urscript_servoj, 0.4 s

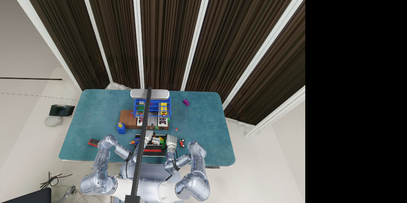R joints 60 -108 6 -99 -12 97 -31, 361 -114 24, 10 64 -77, 99 -16 0, 94, tips -29 73 128, -37 154 134, -34 77 77, -48 82 64, -65 80 58. L joints -75 -109 -14 -94 11 79 40, 376 -20 37, -7 -50 -86, 99 -16 1, 41, tips -5 95 121, 12 127 148, 13 82 72, 32 78 72, 49 80 66. Camera -93 -35 1273, 56 3 -82, 5 -100 0
servoj([1.0514, -1.8933, 0.1011, -1.7357, -0.2068, 1.6990, -0.5331]) # right
rq_move(28) # right
set_thumb([-0.029, 0.073, 0.128]) # right
set_index([-0.037, 0.154, 0.134]) # right
set_middle([-0.034, 0.077, 0.077]) # right
set_ring([-0.048, 0.082, 0.064]) # right
set_little([-0.065, 0.080, 0.058]) # right
servoj([-1.3067, -1.9109, -0.2424, -1.6327, 0.1931, 1.3849, 0.7003]) # left
rq_move(155) # left
set_thumb([-0.005, 0.095, 0.121]) # left
set_index([0.012, 0.127, 0.148]) # left
set_middle([0.013, 0.082, 0.072]) # left
set_ring([0.032, 0.078, 0.072]) # left
set_little([0.049, 0.080, 0.066]) # left

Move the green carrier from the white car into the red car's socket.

servoj([1.0549, -1.9129, 0.1093, -1.7088, -0.1990, 1.6970, -0.5332]) # right
rq_move(93) # right
set_thumb([-0.027, 0.081, 0.124]) # right
set_index([-0.038, 0.147, 0.135]) # right
rq_move(191) # left
set_index([0.012, 0.126, 0.148]) # left
